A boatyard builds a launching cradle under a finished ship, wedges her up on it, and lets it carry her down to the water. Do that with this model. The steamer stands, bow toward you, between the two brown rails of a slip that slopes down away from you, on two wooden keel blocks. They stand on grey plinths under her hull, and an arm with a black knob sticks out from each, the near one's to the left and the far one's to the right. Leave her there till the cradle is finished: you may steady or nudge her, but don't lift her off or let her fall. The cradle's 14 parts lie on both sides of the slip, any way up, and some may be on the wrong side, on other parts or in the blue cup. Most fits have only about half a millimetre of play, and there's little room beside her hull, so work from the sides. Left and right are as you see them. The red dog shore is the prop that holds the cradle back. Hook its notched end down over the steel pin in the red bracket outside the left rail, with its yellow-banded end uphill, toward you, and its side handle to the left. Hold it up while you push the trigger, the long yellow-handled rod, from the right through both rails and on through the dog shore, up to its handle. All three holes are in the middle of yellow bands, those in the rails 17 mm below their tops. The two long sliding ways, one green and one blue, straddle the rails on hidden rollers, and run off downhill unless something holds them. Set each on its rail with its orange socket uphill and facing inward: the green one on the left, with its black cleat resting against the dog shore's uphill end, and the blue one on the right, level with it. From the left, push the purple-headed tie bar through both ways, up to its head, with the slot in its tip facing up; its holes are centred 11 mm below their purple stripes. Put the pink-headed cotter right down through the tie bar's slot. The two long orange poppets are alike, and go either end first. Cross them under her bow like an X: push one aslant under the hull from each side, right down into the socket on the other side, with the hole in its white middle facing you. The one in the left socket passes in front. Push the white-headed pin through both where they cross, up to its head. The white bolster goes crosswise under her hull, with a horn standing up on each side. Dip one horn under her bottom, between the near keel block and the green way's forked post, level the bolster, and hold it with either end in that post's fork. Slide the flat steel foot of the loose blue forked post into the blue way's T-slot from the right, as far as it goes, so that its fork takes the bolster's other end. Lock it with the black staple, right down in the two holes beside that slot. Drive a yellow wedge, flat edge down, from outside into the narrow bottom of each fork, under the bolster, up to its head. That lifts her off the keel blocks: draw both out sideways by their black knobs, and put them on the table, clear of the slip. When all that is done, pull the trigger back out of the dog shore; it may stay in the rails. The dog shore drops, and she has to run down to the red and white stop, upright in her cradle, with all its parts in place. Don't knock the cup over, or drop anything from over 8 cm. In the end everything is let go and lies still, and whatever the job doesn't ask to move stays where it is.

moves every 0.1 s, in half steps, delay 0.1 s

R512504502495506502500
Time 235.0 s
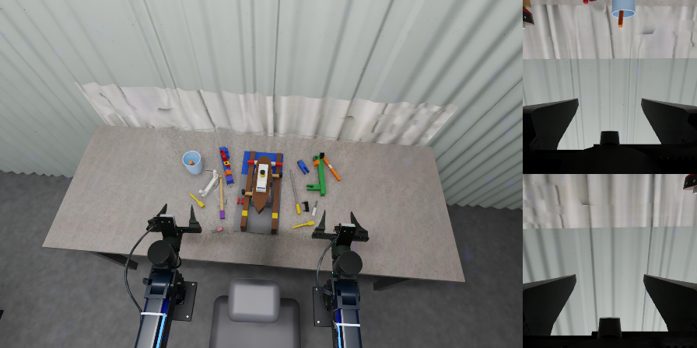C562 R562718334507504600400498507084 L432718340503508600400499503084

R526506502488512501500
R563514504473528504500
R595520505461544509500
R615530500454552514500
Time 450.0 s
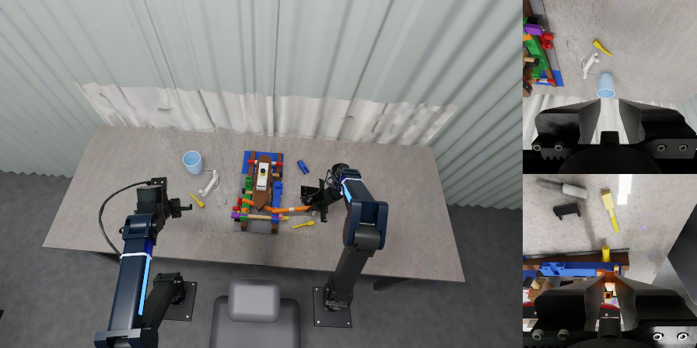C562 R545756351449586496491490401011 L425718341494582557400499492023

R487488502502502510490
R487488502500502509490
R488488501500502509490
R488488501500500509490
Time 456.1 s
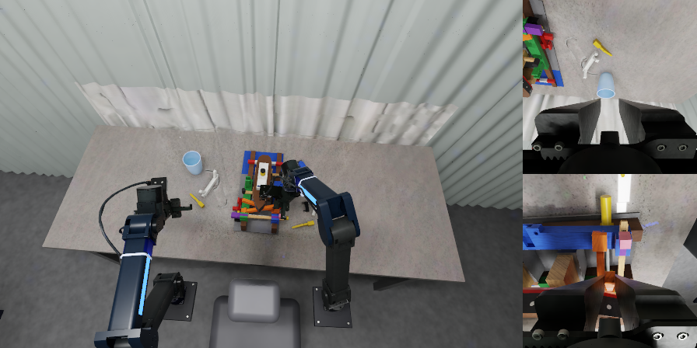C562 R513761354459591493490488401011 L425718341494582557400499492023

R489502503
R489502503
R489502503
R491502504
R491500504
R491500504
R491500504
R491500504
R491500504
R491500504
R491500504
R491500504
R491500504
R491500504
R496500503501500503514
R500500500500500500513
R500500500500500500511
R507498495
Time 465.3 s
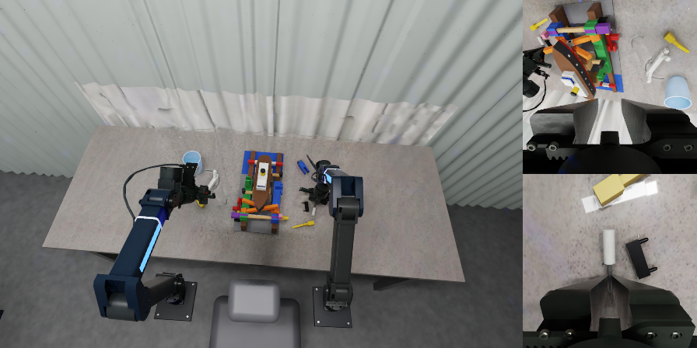C562 R560793370495600491405499532005 L455723354542579544410532528030

L620510509489542460500
R503502499 L614510502489540460500
R503502499 L598506495489534465500
L583504492489530469500
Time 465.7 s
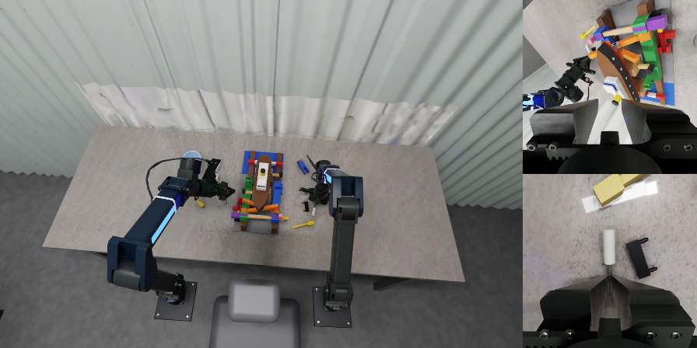C562 R560793370495600491405499532005 L477726356568569524429554545030

R503502499 L556502493493520478500
L535502494494514486500
L516500495498506492500
L509500496497504496500
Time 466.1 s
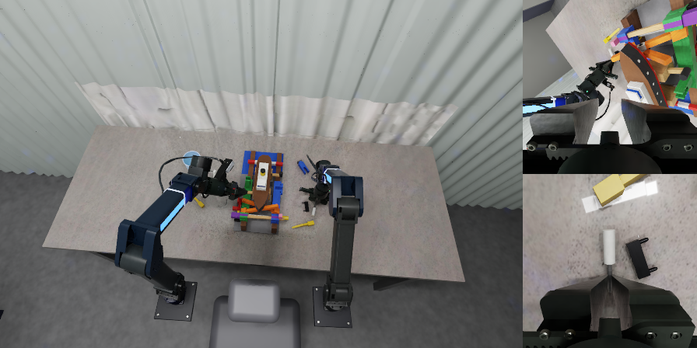C562 R560793370496600491405499532005 L486727356578561514441564550030

R503494499 L504498497
R503486499 L504498497
R500464496500502500496 L503502495
R496444495499506502496 L503502495
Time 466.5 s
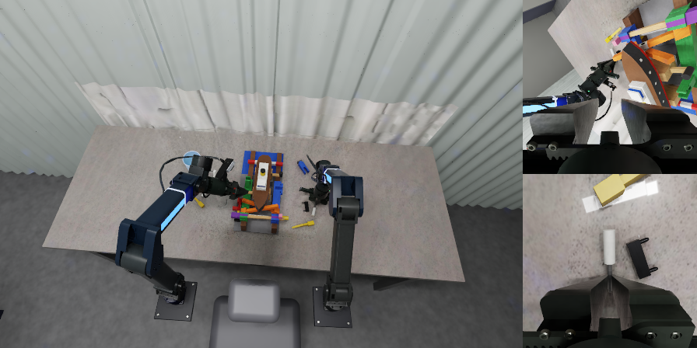C562 R560793369497600491405500532005 L486727356578561513442564550030

R466426491499522515496 L502502496
R441422482500534525496
R417422465494550537496
R404420458489560542496
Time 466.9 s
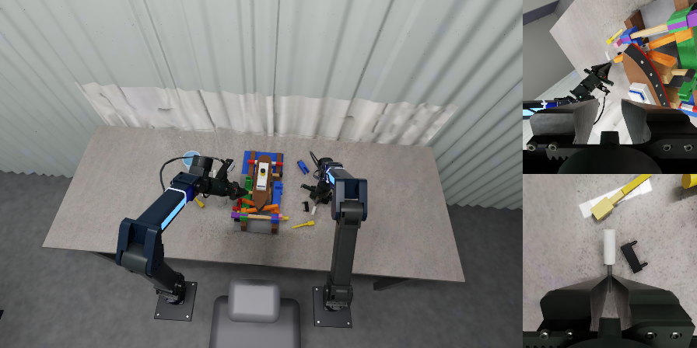C562 R558782366491599491411497546005 L487727355579560512443565550030

R398416453484564543496
R399414451481564544496
R404412447475564543496
R407410446470562543496
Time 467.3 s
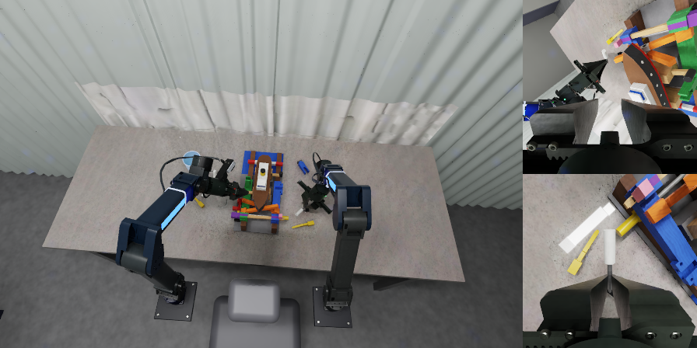C562 R542770357467594489437486576005 L487727355579560512443565550030

R408410451466560543496
R407410457461558543496
R398418482456554540496
R392424503454550539496
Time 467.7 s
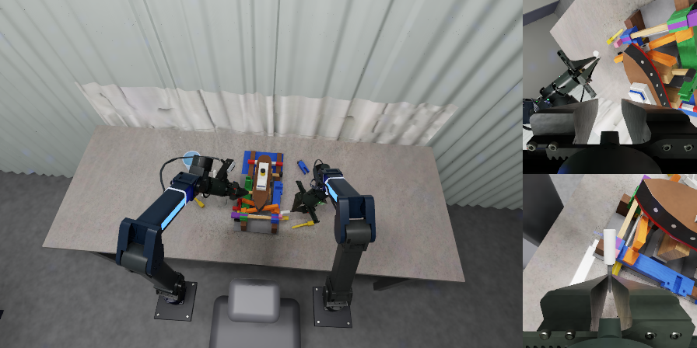C562 R528757349444582488471495596005 L487727355579560512443565550030

R388430515451544537496
R391434517449540536496
R408438512451532533496
R419442507455526528496
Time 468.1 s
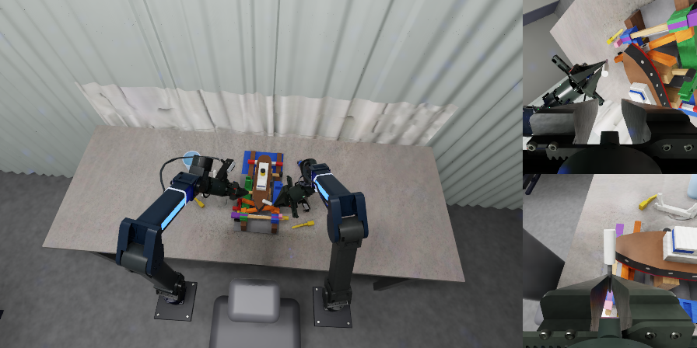C562 R510749352428567484496519598005 L487727355579560512443565550030

R443452501468518522496
R460460499477512517496
R478468499486506513496
R485472499493502512496
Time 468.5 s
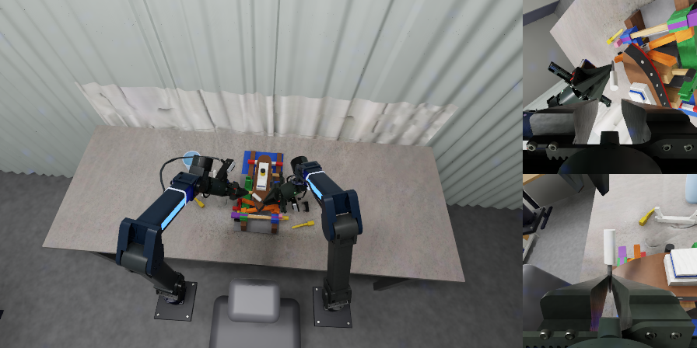C562 R501745353422559481504535594005 L487727355579560512443565550030

R488474496496500512496
R488472493496500512496
R488474493497500510496
R489474494497500510496
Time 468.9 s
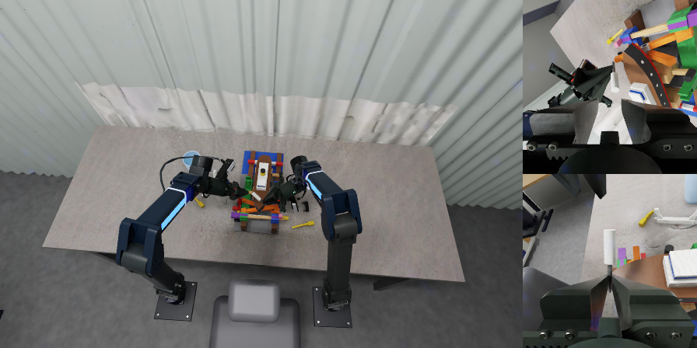C562 R501744353421558481504536593005 L487727355579560512443565550030

R492478498498500508496
R495486497
R496492498
hold
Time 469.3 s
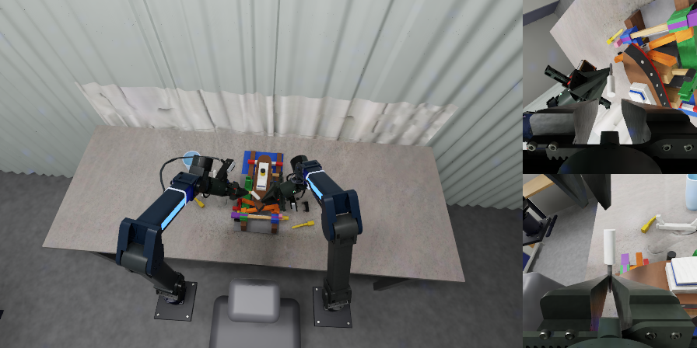C562 R500742353419555480503538593005 L487727355579560512443565550030

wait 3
L506504501
L512510502
L525520504502498496500
L535528507
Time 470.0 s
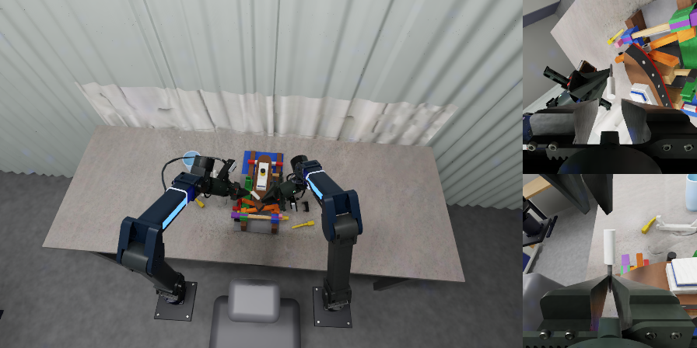C562 R500742353419555480503538593005 L488728355579560511443565551030

L534526509
L528520511
L515514510
L510510507
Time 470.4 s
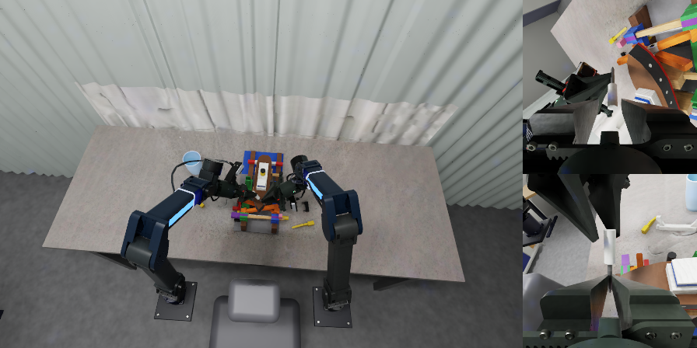C562 R500742353419555480503538593005 L494732356580558512445566551030

L503504506
L500504504
L498504504500498500469
L498502504500498500469
